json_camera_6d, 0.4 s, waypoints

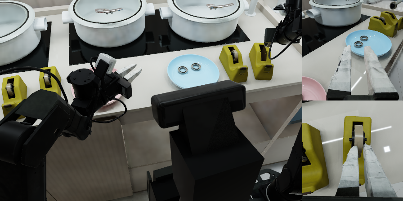R 434 -218 865, 4 -6 100, 100 5 -4, 10. L -45 -96 713, 65 -58 49, 76 50 -42, 17. Camera 658, 0 -64 -77
{"right": {"position": [0.434, -0.218, 0.865], "rotation": [0.049, -0.997, -0.062, 0.998, 0.051, -0.036], "gripper": 0.010}, "left": {"position": [-0.045, -0.096, 0.713], "rotation": [0.003, -0.645, -0.764, 0.761, 0.497, -0.417], "gripper": 0.017}}

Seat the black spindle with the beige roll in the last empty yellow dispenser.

{"right": {"position": [0.435, -0.208, 0.877], "rotation": [0.064, -0.997, -0.053, 0.996, 0.066, -0.052], "gripper": 0.000}, "left": {"position": [-0.045, -0.095, 0.712], "rotation": [0.003, -0.645, -0.764, 0.761, 0.497, -0.417], "gripper": 0.017}}
